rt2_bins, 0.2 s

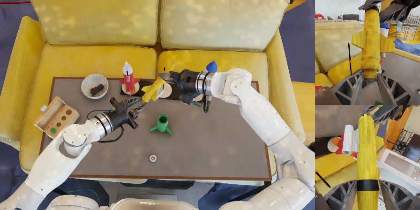R 525 -14 519, 37 78 -50, -20 60 78, 30. L 450 68 439, 65 -72 -25, -74 -68 2, 17. Camera -14 3 1459, 41 0 -91, 5 -100 2

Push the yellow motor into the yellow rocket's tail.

0 128 128 128 128 128 128 255 128 129 125 129 130 129 151
